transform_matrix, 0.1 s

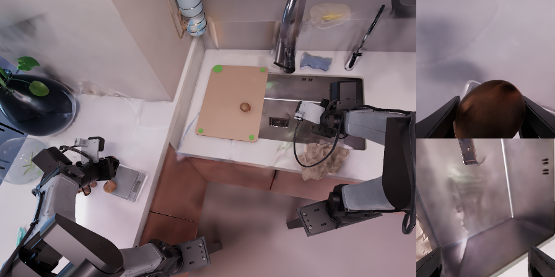R 293 -343 355, 48 -14 -87, 68 -56 47, 66. L 336 384 445, 53 -9 -84, -22 -98 -3, 46. Camera 3 -1 1080, 43 6 -90, -25 -95 -19
right matrix: 0.556 0.681 0.476 0.293 0.814 -0.563 -0.145 -0.343 0.170 0.468 -0.867 0.355; gripper: 0.066
left matrix: 0.819 -0.216 0.532 0.336 -0.198 -0.976 -0.092 0.384 0.539 -0.030 -0.842 0.445; gripper: 0.046

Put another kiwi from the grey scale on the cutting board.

right matrix: 0.555 0.681 0.477 0.293 0.814 -0.563 -0.143 -0.343 0.171 0.468 -0.867 0.355
left matrix: 0.824 -0.231 0.518 0.349 -0.202 -0.973 -0.113 0.343 0.530 -0.012 -0.848 0.464; gripper: 0.040
